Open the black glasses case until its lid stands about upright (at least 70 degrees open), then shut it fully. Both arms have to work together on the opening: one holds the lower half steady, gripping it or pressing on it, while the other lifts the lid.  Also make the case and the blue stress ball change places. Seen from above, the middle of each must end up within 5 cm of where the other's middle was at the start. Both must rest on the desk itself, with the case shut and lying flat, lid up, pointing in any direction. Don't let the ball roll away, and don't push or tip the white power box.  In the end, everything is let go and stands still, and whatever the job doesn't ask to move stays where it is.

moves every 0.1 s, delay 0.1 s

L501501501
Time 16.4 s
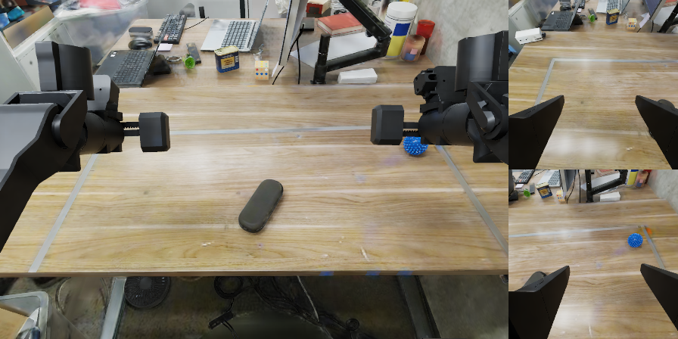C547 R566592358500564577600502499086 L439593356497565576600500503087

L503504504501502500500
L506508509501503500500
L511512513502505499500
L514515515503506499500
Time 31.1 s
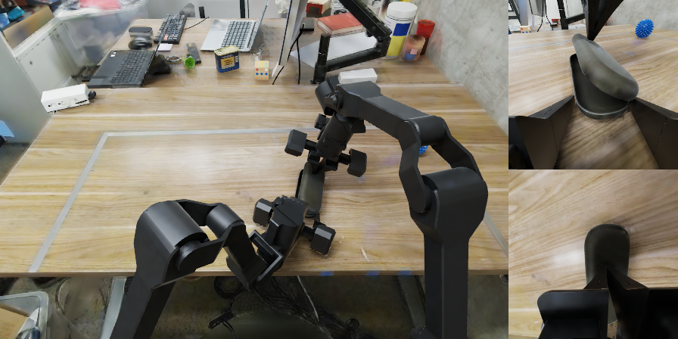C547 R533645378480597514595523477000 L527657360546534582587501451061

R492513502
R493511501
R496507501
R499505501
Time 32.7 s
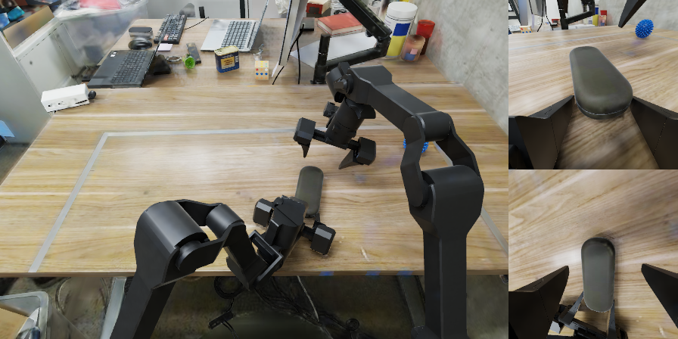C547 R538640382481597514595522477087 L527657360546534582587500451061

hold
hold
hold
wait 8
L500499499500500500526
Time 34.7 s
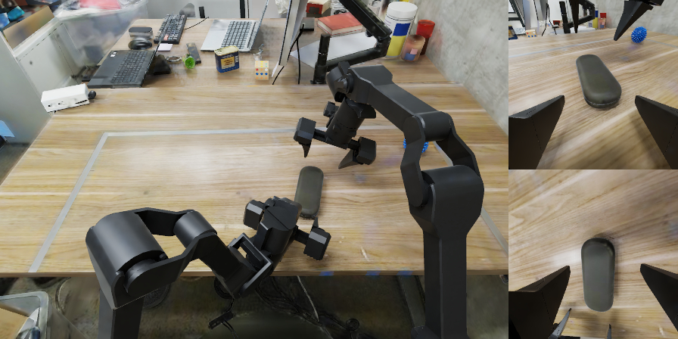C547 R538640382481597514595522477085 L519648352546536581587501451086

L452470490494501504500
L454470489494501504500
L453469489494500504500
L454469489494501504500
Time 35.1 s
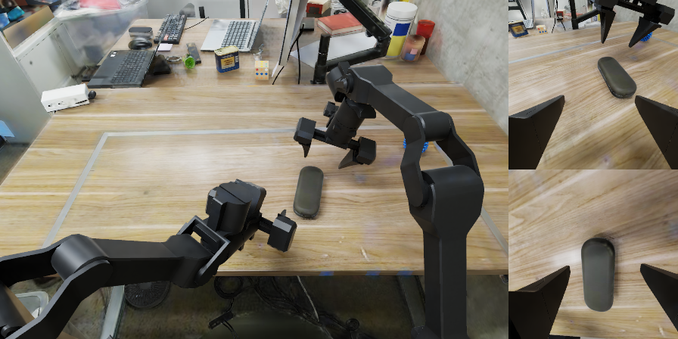C547 R538640382481597514595522477085 L500635348545545577586500450086

L454469490495501504500
L454468490495501504500
L454469489494501504500
L453468489494501503500
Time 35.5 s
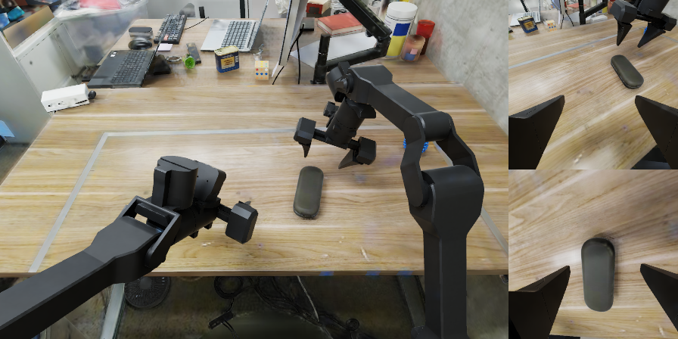C547 R538640382481597514595522477085 L482622344543553573586501449086

L454468490495501504500
L473480494497501502500
L491493497
hold
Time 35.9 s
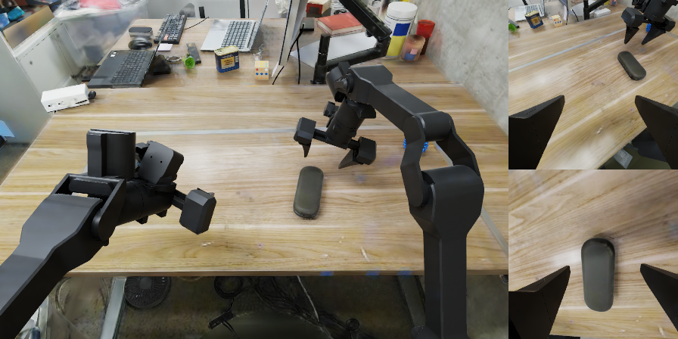C547 R538640382481597514595522477085 L468612341542559569585500447086

hold
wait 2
R507500505502500499500
R525502518507501498500
R550504533514502495500
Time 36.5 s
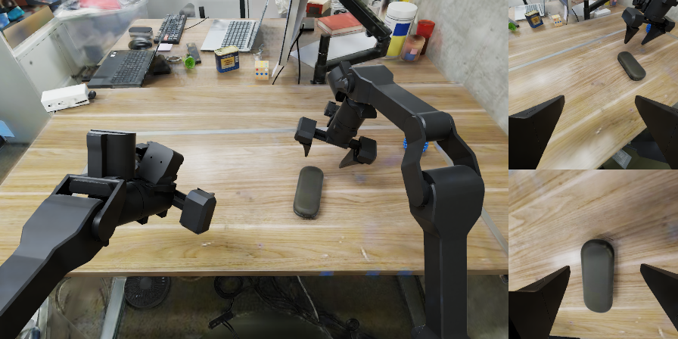C547 R540640384481597516595522477085 L468612341542559569585500448086

R575505543519504492500
R593503545521505488500
R605499539521506485500
R608496528520507482500
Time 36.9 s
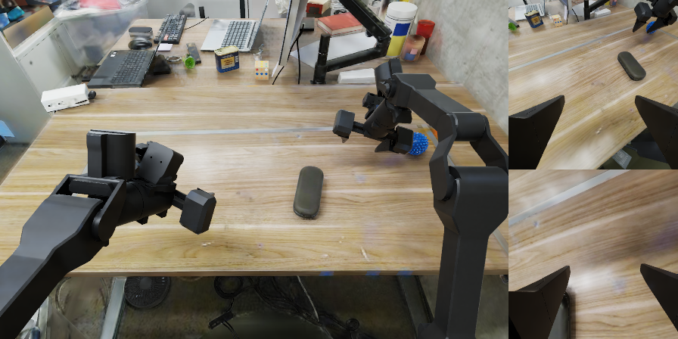C547 R570641400494591541596517477085 L468612341542559569585500448086

R601495516516507483500
R580495506512507485500
R549495502507504491500
R519499500502502496500
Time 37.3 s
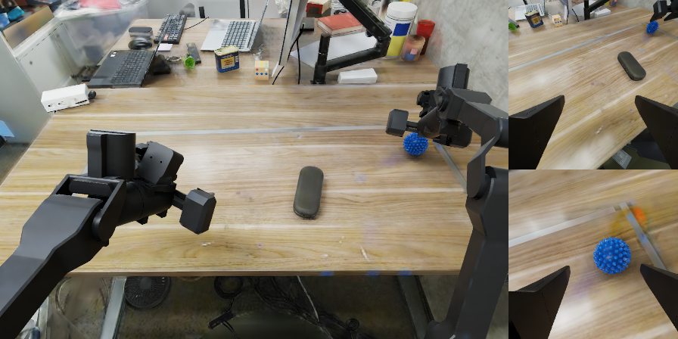C547 R607639406517579559596502471085 L468612341542559569585500448086

R503500500
R498501500
hold
hold
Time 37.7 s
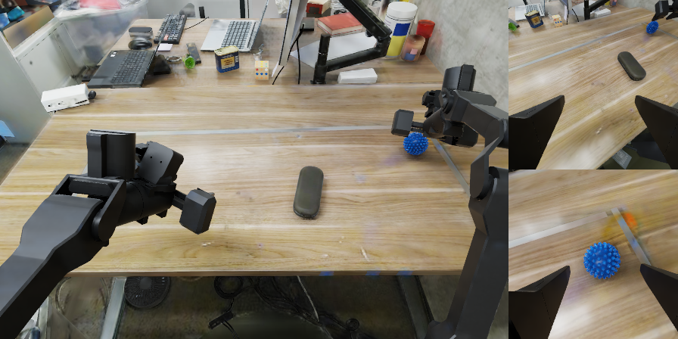C547 R609639406518578559595500470085 L468612341542559569585500448086

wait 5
R501505504
R502510507
R502513508
R502514508
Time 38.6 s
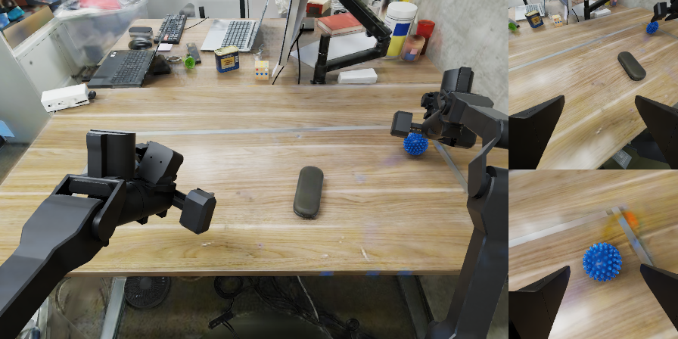C547 R610642408518579559595500470085 L468612341542559569585500448086

R503513508
R502510505
R502510505
R502511507
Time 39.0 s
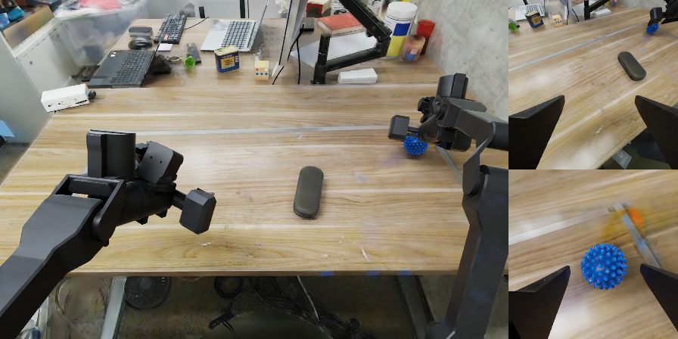C547 R610646410518579559595500470085 L468612341542559569585500448086

R503513508
R502514507
R503514507
R502510505
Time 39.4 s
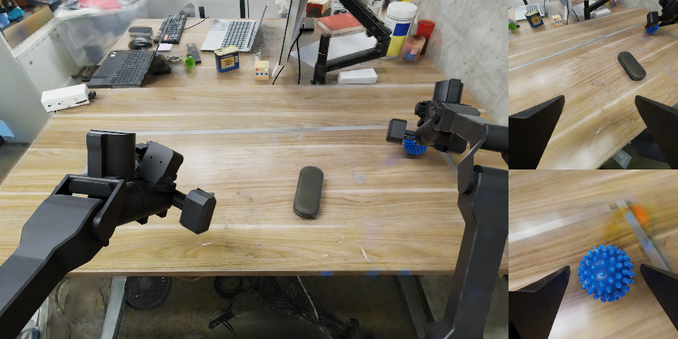C547 R611651413518579559595500470085 L468612341542559569585500448086

R501506503500499500460
R501503501500500500460
R500500501500500500460
R500500500500500500460
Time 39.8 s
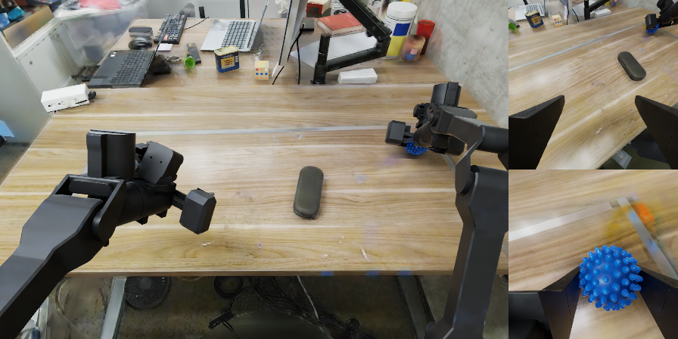C547 R611653414518578559595500470052 L468612341542559569585500448086

R500491500500500500460
R500481499500500500460
R484472492500500500460
R467467485
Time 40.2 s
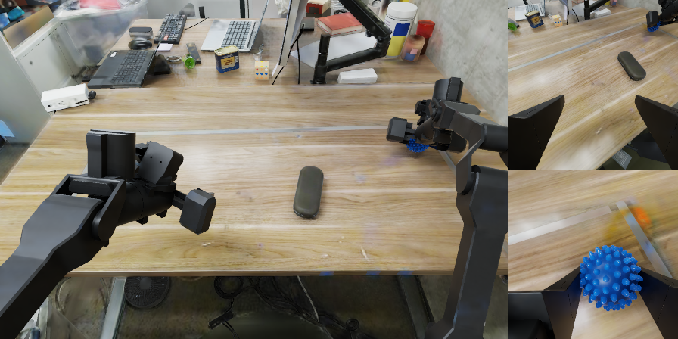C547 R611649413518579559595500470051 L468612341542559569585500448086

R457467481
R457467481
R477479488
R493494496
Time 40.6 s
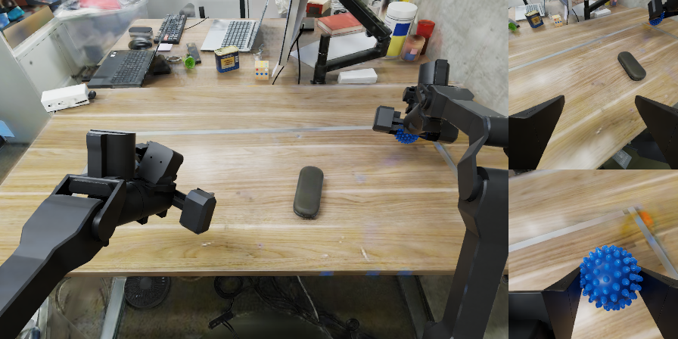C547 R596636407518578559596500471051 L468612341542559569585500448086

hold
hold
hold
hold
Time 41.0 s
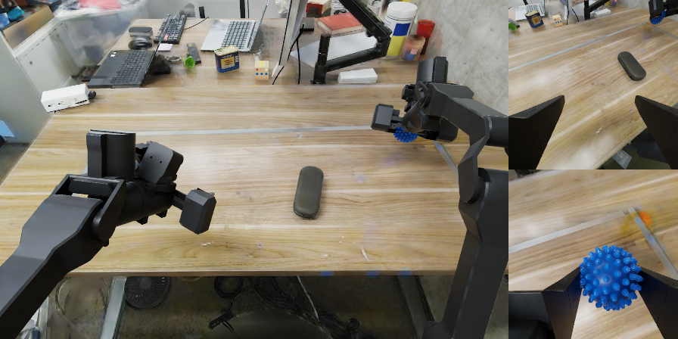C547 R595635406519578559595500470051 L468612341542559569585500448086

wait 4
R492500500500499501490
R470502499499498502490
R440506496497495504490
R412507491495492504490
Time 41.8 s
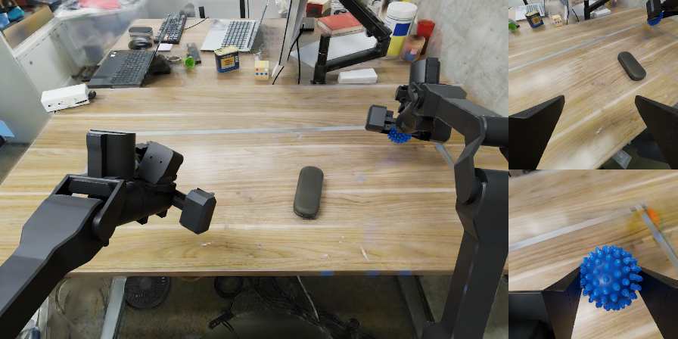C547 R588636406516579559596501473051 L468612341542559569585500448086

R396509481493491504490
R387510469492490503490
R386510456492490502490
R392509446493490501490
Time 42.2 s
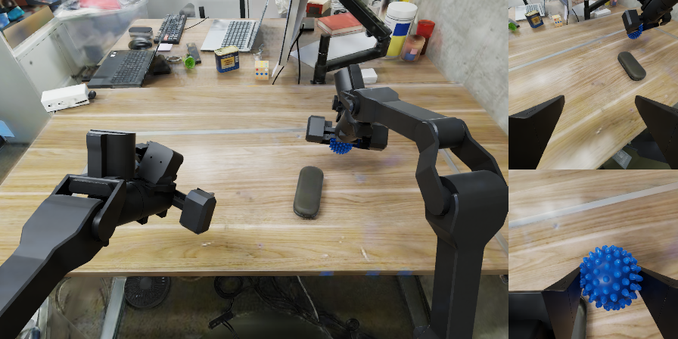C547 R546639397505585552599503485051 L468612341542559569585500448086

R403509439494490500490
R419507439495491499490
R437505443496492498490
R457504455497495498490
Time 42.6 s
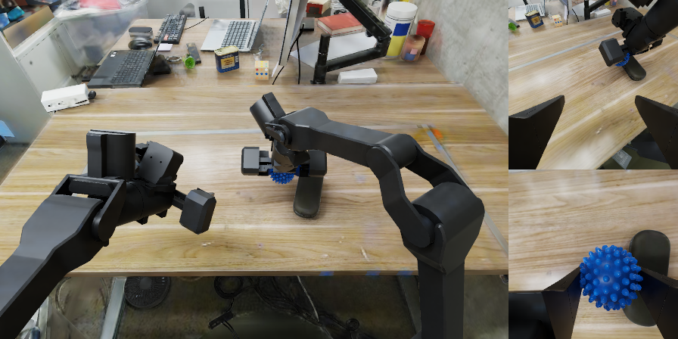C547 R509642373499589546600502499051 L468612341542559569585500448086

R476502472498497499490
R491501489
hold
hold
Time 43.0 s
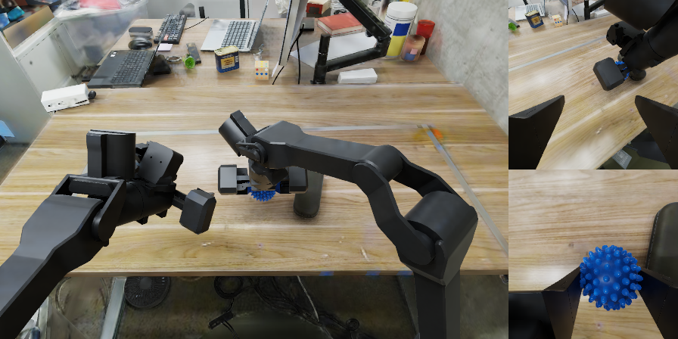C547 R500642363499590544600501502051 L468612341542559569585500448086

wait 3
R501506500
R500511501
R500516500
R500516500
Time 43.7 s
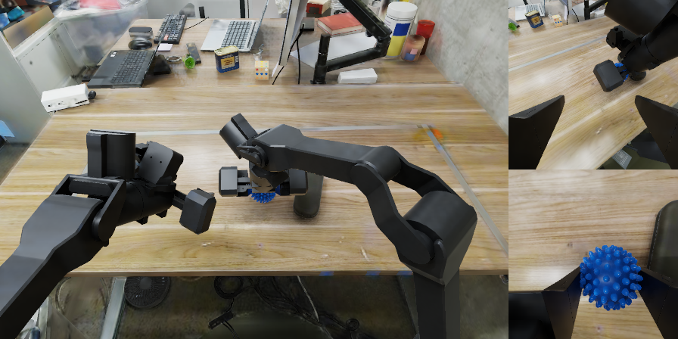C547 R500645363498590544600501502051 L468612341542559569585500448086

R500516500
R500516500
R500515500
R500512500
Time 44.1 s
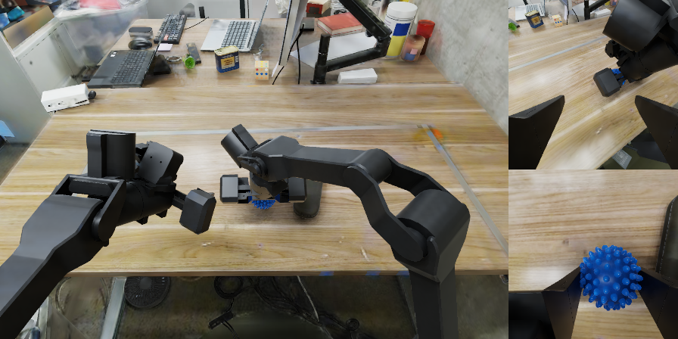C547 R500651363498590544600501502051 L468612341542559569585500448086

R500509501
R500507500
R499505500500500500536
R500503500500500500536
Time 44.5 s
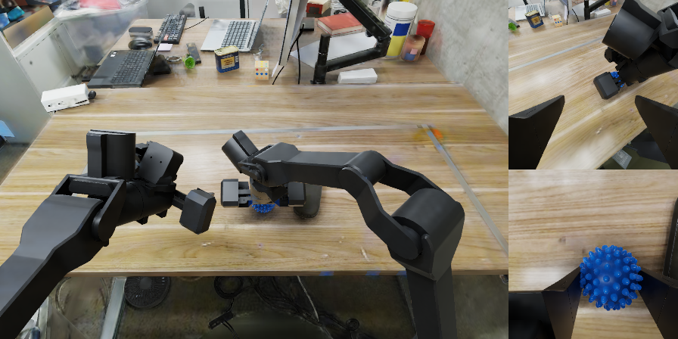C547 R500654364498590544600501502053 L468612341542559569585500448086

R500501500500500500532
R500501499500500500511
R500495499
R501489499
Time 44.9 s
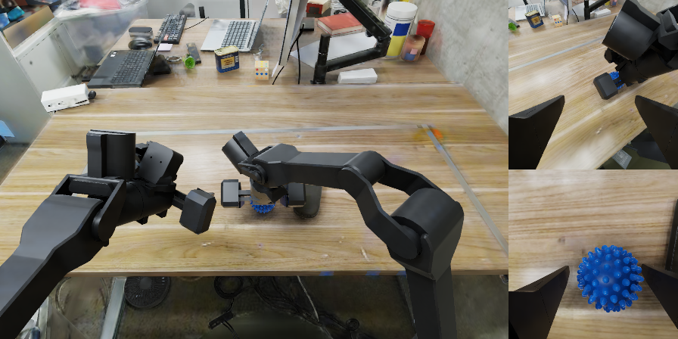C547 R500654364498590544600501502086 L468612341542559569585500448086

R501473500
R501462499
R508461502
R516468504
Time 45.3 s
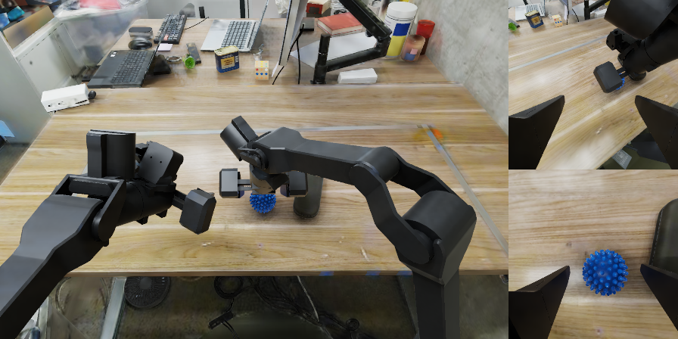C547 R500643364498590544600501502086 L468612341542559569585500448086

R512484503
R504495501
hold
hold
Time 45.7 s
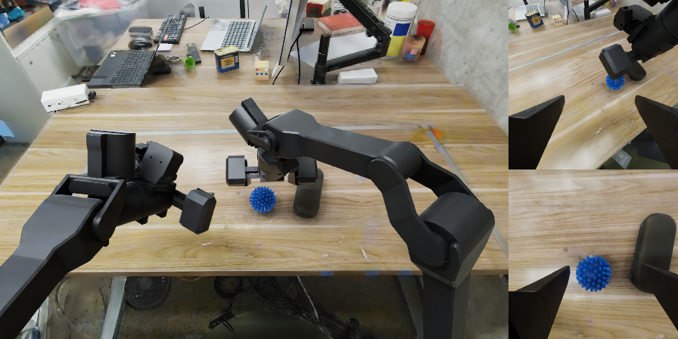C547 R504637365498590544600501503086 L468612341542559569585500448086

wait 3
R507503502500502500500
R524509506502508500500
R546517509503514500500
R558522508504517499500
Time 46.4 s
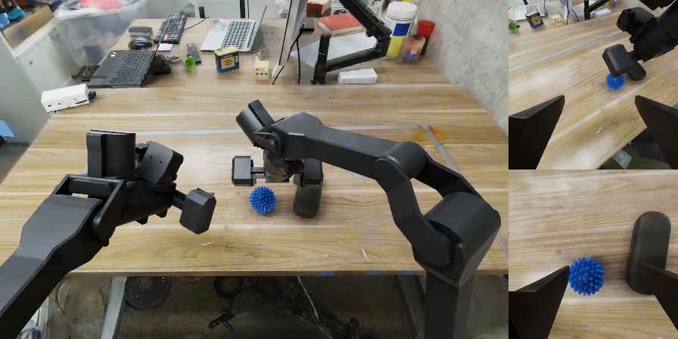C547 R510640366501589545600501496086 L468612341542559569585500448086

R555520504504517499500
R538514500503512499500
R516505499502505500500
R504500499
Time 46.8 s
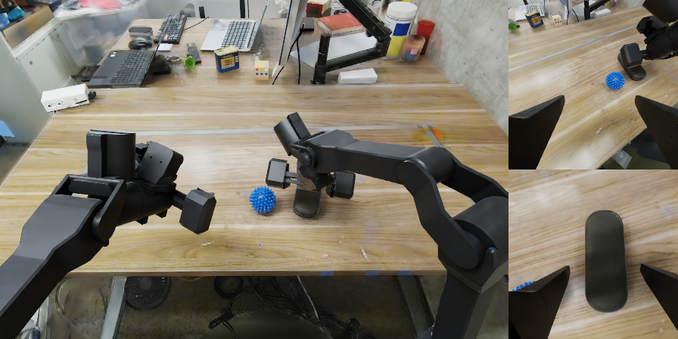C547 R528646368511587548597500476086 L468612341542559569585500448086

hold
hold
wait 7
R501506502
R501512505
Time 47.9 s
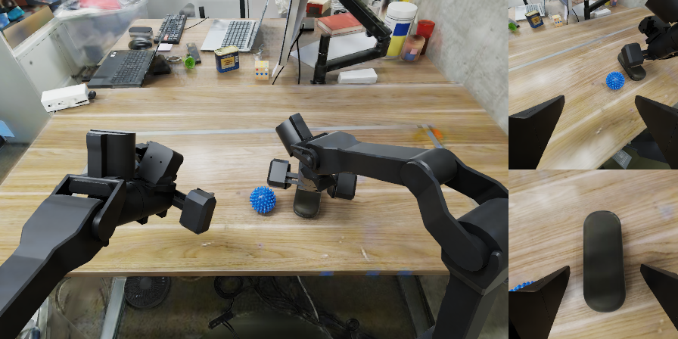C547 R529646368511586549597501476086 L468612341542559569585500448086

R502514506
R502510505
R501510504
R501512505
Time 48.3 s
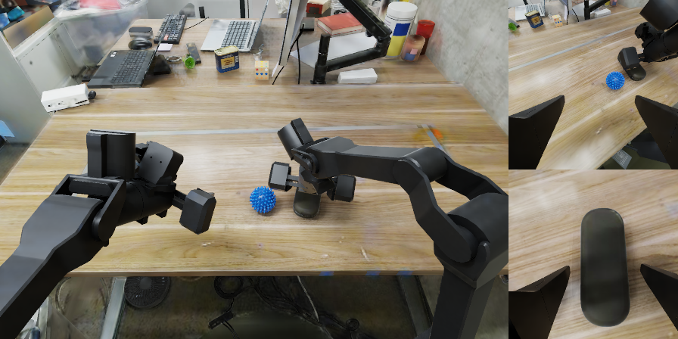C547 R530650370511586549597501476086 L468612341542559569585500448086

R502514506
R501514506
R501509504
R500504502500501500460
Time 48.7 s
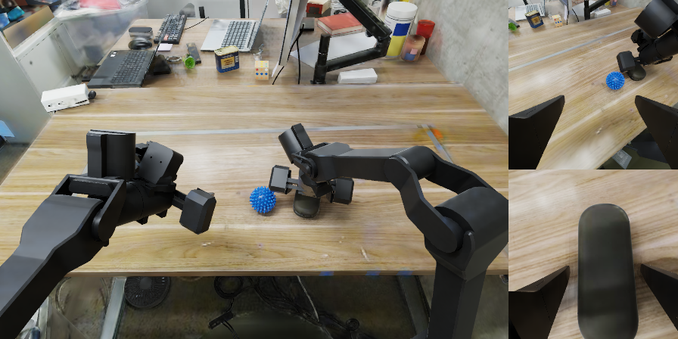C547 R530655372511586549597501476086 L468612341542559569585500448086

R500501500500501500460
R499500500500500500460
R500500500500500500460
R500490500500500500460
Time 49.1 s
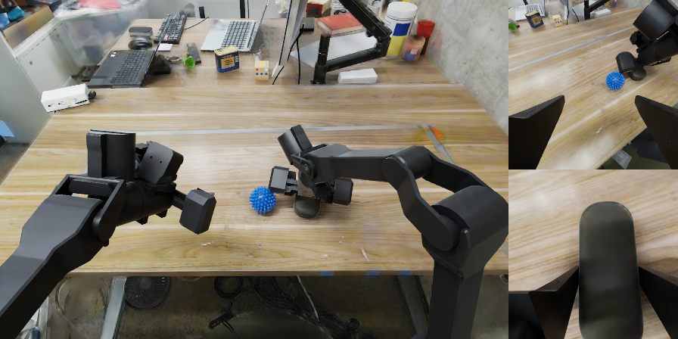C547 R530656372511587549597501476061 L468612341542559569585500448086

R500481500500500500460
R517470508
R532465517
R525477513
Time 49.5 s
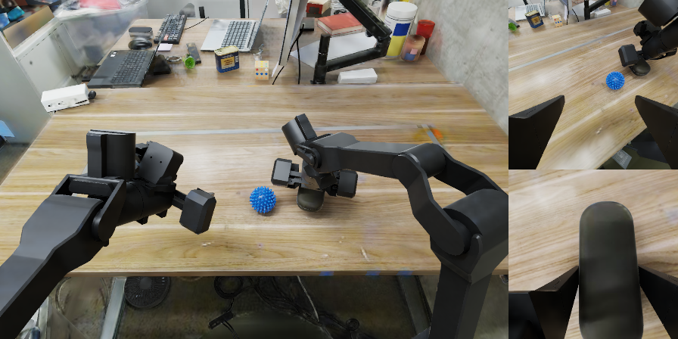C547 R534649373511587548597501476061 L468612341542559569585500448086

R508492504
R498500500
hold
hold
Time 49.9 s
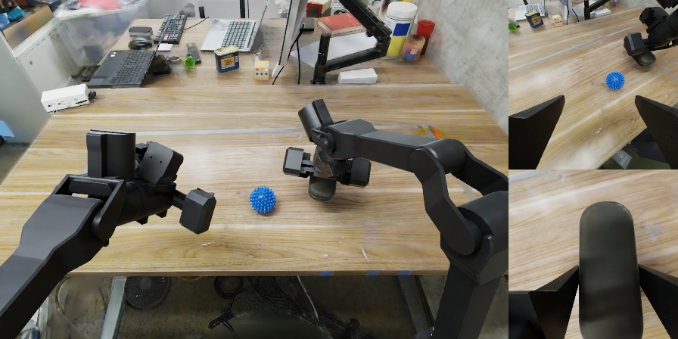C547 R538645376511587549597501476061 L468612341542559569585500448086

hold
R502500504
R511499515
R525499529499501500490
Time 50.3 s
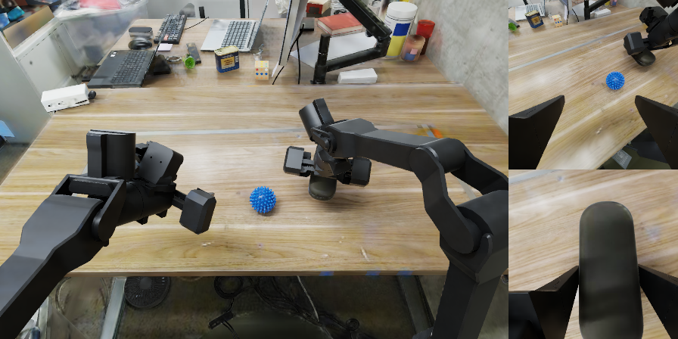C547 R539645377511587549597501476061 L468612341542559569585500448086

R541499541
R554500548
R567502550499500499490
R579504548
